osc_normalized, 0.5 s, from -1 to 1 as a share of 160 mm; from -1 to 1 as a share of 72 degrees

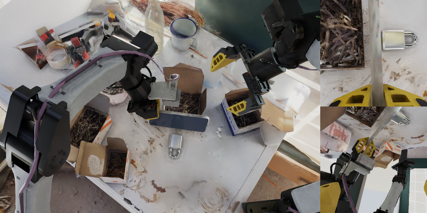R 272 -154 241, -2 68 -73, -94 -25 -21, 93. L 292 4 92, -26 -38 -89, -96 21 19, 9. Camera -27 22 807, 42 -4 -90, -10 -100 0

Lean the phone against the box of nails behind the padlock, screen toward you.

[0.000, 0.000, 0.000, 0.000, 0.000, 0.000, -1.00, 0.010, 0.016, -0.167, 0.003, 0.130, 0.007, 1.00]
